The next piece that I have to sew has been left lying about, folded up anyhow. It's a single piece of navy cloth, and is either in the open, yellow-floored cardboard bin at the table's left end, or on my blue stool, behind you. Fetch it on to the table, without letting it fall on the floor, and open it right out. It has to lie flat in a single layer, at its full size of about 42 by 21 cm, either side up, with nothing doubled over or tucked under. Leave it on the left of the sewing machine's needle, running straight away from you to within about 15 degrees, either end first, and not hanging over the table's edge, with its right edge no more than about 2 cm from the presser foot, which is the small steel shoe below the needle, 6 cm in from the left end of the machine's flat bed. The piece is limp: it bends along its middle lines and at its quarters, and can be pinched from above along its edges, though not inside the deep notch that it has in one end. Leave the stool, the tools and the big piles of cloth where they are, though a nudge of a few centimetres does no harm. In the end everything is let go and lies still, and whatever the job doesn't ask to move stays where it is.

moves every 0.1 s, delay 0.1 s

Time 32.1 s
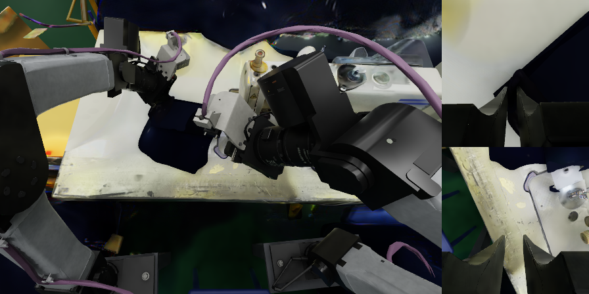C568 R510606289448581526529488595017 L466635342543578546564510424010

R452552495504470501493 L477480470501484500491
R455549494504471501493 L478479476502485500492
R457547493504472501500 L478479481503486500492
R466538493503476501494 L481479493504489501492
R474531492501480501500 L484479502505492501492
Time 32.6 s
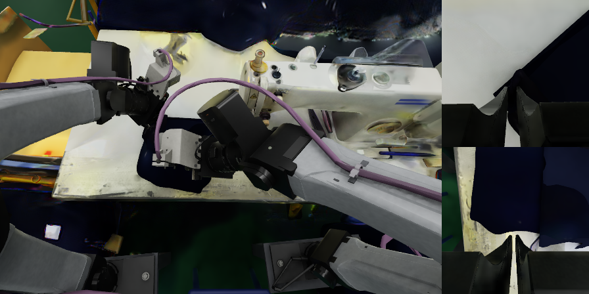C568 R492624291440578515499481598002 L463635329538580546572506431010

R485518492500486501500 L486479508506493502492
R492509492500491501500 L486478508506494502492
R495502492500494501500 L486478508506494502492
R497502493499496501500 L487478508506495501492
R497502493499497501500 L489479509506496501492
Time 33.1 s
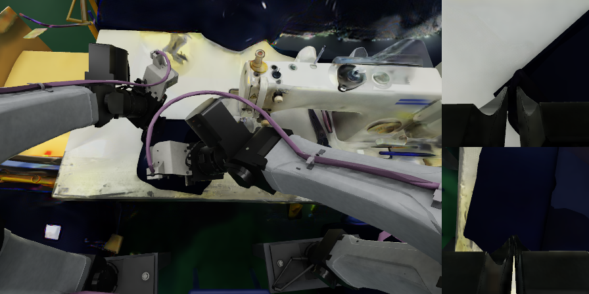C568 R488629291438578508487479597000 L461634328536580548575506434010

R498502493499497501500 L493481509506497501492
R498502494 L498486507505499500492
R499502496 L500490506504500500492
L501494504
L501496504
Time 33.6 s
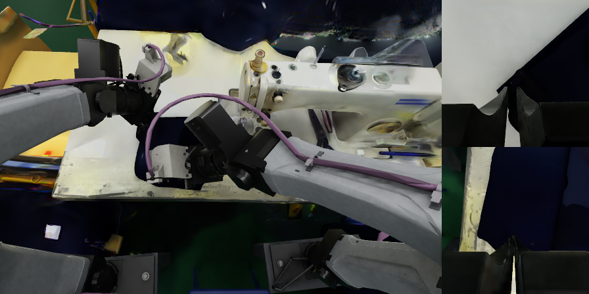C568 R487630289437578506485480597000 L459631329533579552577509436010

L501496504
L501497504
L501497503
L501497502
L501498502
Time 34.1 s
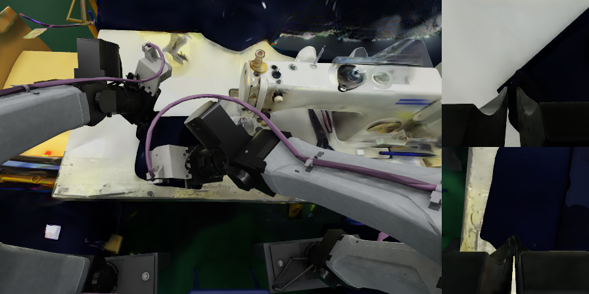C568 R487630289437578506485480597000 L459630330533578552577510436010

L501499502
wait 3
R499513502
R497525504
R500531502
R503528499498500497500
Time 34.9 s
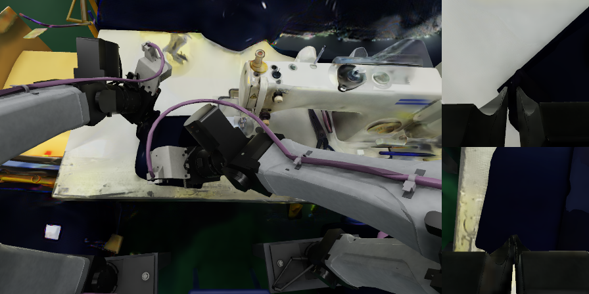C568 R485634290436577507485479597000 L459630330533578553577510436010

R502518499
R505521498498500497500 L501501498
R507520496497500496500 L503486496501504493492
R509519496497501495500 L504471494504507488492
R510518495497501495500 L507451492508513481492
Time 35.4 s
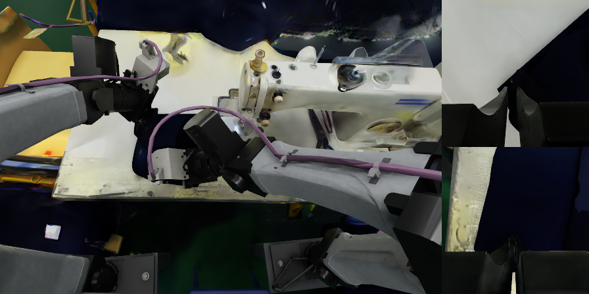C568 R483637291434574508485477596000 L457627331535576555577510436010

R511518495497501494500 L510438491511517478492
R511518495496501494500 L511435497513519476492
R512518495496501494500 L511434503516520476492
R512518495496501494500 L511440518513517481492
R512518495496502494500 L512446527510515487492
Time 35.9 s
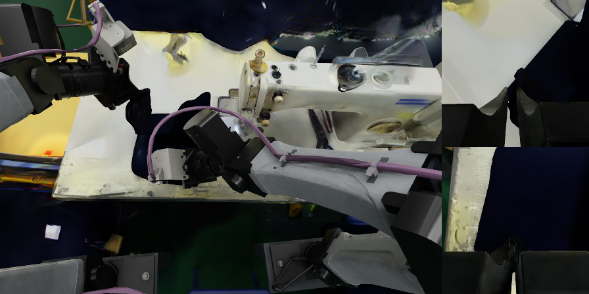C568 R483637291433574508484476596000 L456603332561554557567502426010

R512517495496502494500 L511464542506511492492
R512518495496502494500 L509487548501508495492
R512518495496502494500 L506514550494501499492
R512518495496502494500 L505527551492496502492
R512518495496502494500 L506537549490493505492
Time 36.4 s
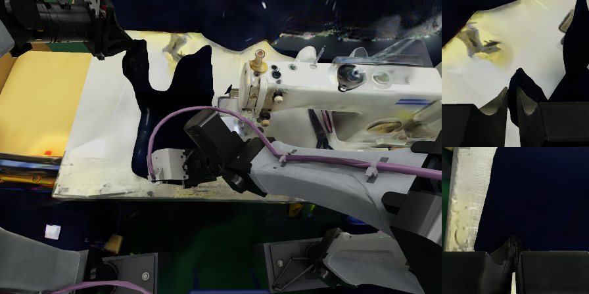C568 R483637291433574508484476596000 L457591352567547558563506423010

R512518494496502494500 L505544548489490506492
R513518494496502493500 L503551544487490508492
R513518494496502493500 L502556539486490509492
R513518494496502493500 L502560535486491510492
R513518494496502493500 L502563532486491511492
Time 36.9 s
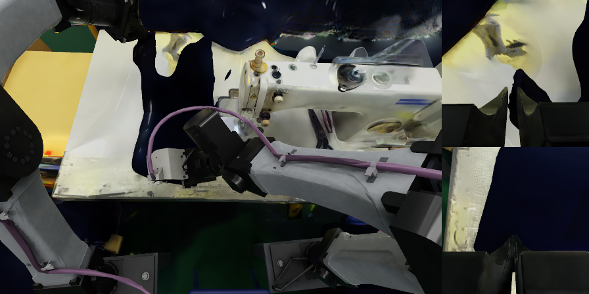C568 R483637292433574508484475596000 L457604372556558559570505429010

R522505492496502493500 L505561526486492510492
R532492490496502493500 L508560521487493510492
R543476489496505494500 L512556515488495509492
R546464492497509496500 L513550515491496509492
R547448498500516499500 L514540511493496508492
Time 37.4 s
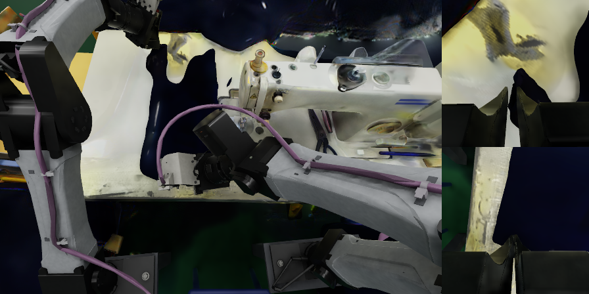C568 R495632285441580504485485598000 L461624382544573552574503433010

R551442498501521498500 L516535508494497507492
R553438501501526498500 L520532503494498506492
R553435505502528498500 L524530501495498506492
R553433509503529498500 L526528499495498506492
R555434509504529497500 L526527497495498505492
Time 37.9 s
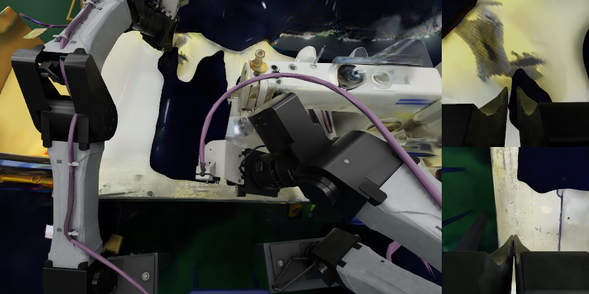C568 R519611279450586514512491599000 L469629386539576552574507433010

R558437512504534498500 L516525497495498504492
R561439515505538498500 L506524496495498503492
R561444516505539498500 L500523496495497503492
R559448516504538498500 L499523496495498503492
R548458513504531498500 L500523496495498502492
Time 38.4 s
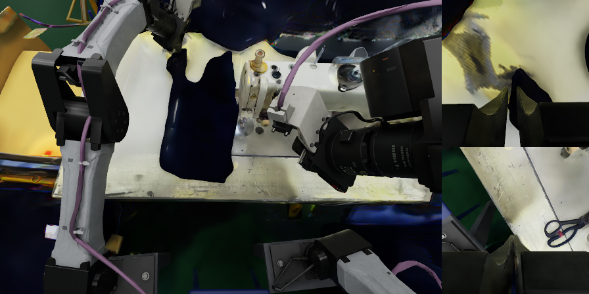C568 R542592282464588532553491584000 L473630386538577552574508434010

R538466510503524498500 L500522496495499502492
R523480505501514498500 L501519495496499502492
R514487503502508498500 L501513496497500502492
R508491501503504499500 L502507497
R507491500503503499500 L501506497
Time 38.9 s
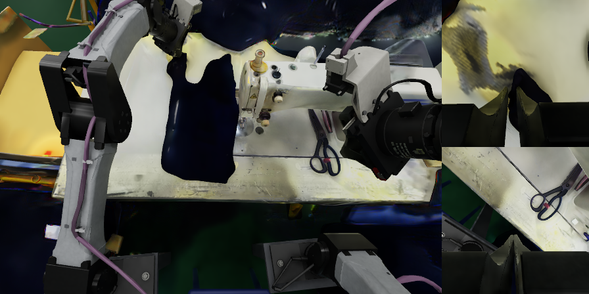C568 R552584285473588540571490570000 L473634386535579550575507435010

R505491500502503499500 L501503499
R504492500502502499500
R504493500502502499500
R504496500
R502497500
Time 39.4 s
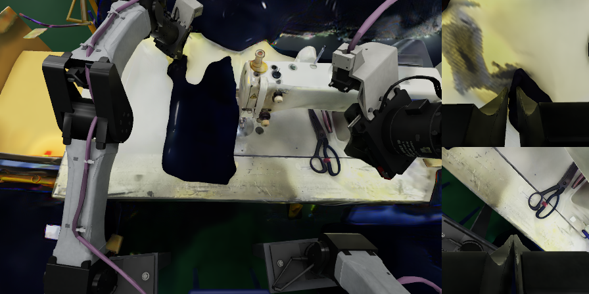C568 R553582285475587541573489568000 L473636385535580548575507434010

hold
hold
hold
hold
R500500500500500500514 L499499501501500499520
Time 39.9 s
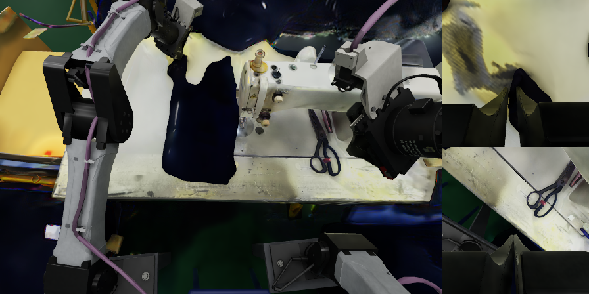C568 R554582285476587542573488567000 L473636385535580548575507434010

R500500500500500500513 L498499502500500499520
R500500500500500500523 L497499502500500500515
R500500500500500500514 L496498503
R500500500500500500521 L495497503
R500500500500500500514 L495495503
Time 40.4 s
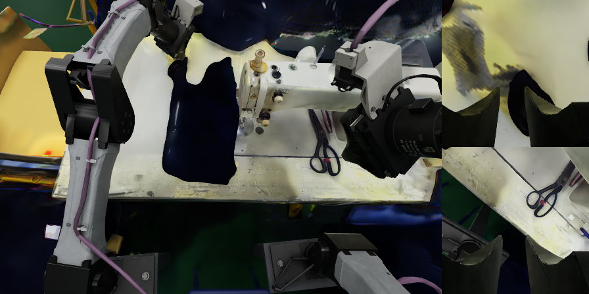C568 R554582285476587542573488567029 L474635386535580548575507434028

R500500500500500500520 L493482501504499502500
R500500500500500500514 L492470499508499505500
R500500500500500500508 L485459485507499506500
L481442476508500507500
L473432464508502507510
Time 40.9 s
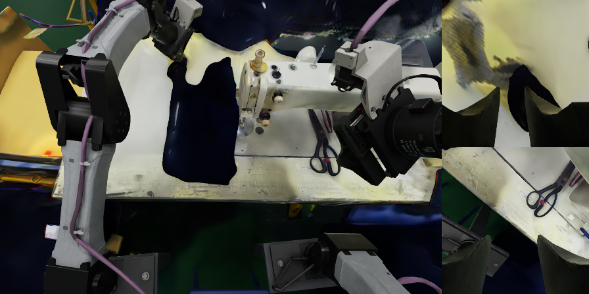C568 R554582285476587542573488567052 L471632381531581549575511434028

L465430453507502507510
L460433445505503507512
L454437444505503507507
L453444444503502508510
L457450444502503507507
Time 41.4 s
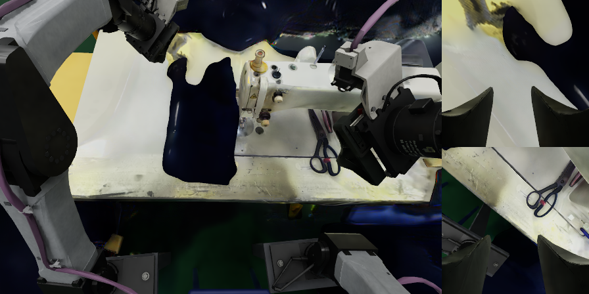C568 R554582285476587542573488567052 L461612362528582549571517431045

L466460455503503506506
L472467464503503505500
L482480477503502503500
L488488486502501502500
L492493491
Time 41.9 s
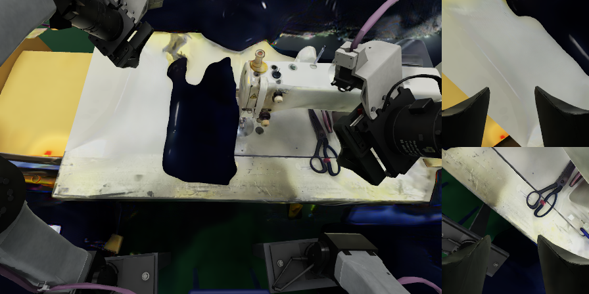C568 R554582285476587542573488567052 L452599348525584549567522429052

L493493492
L493493492
L493493492
L493492493
L495493496
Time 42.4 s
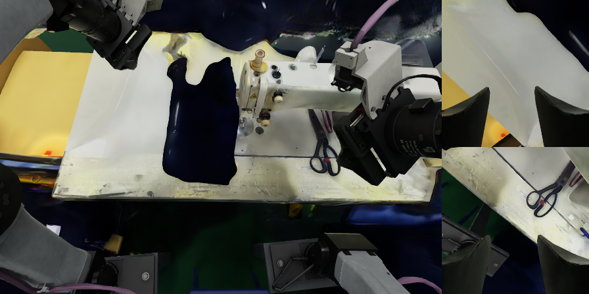C568 R554582285476587542573488567052 L451599347524584549567522429052

L498496498
hold
L500503499
L500502499
hold
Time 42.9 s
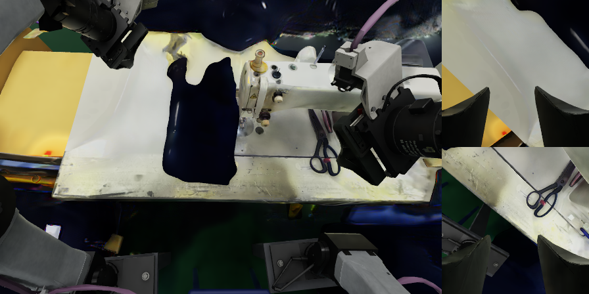C568 R554582285476587542573488567052 L450598346524583550567523429052

hold
hold
hold
hold
hold
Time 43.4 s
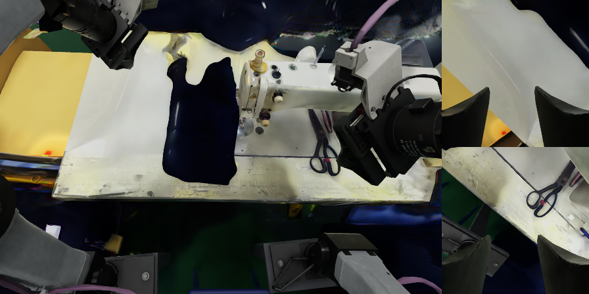C568 R554582285476587542573488567052 L450598346524583550567523429052

hold
hold
hold
hold
hold
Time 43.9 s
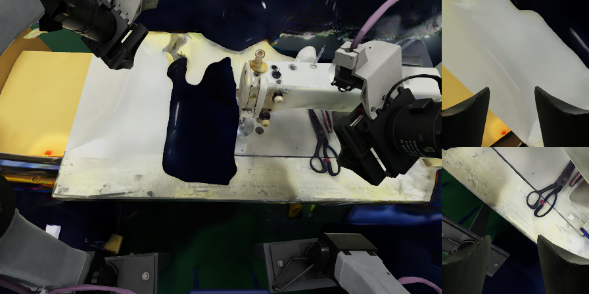C568 R554582285476587542573488567052 L450598346524583550567523430052

hold
hold
hold
hold
hold
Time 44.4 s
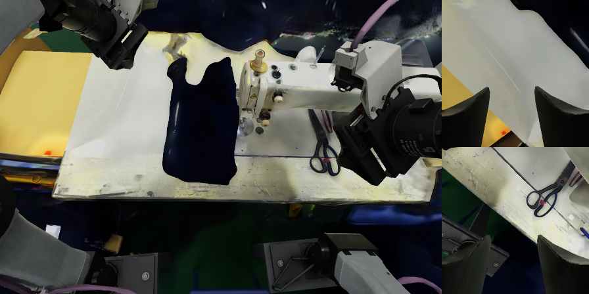C568 R554582285476587542573488567052 L450598346524583550567523430052

done
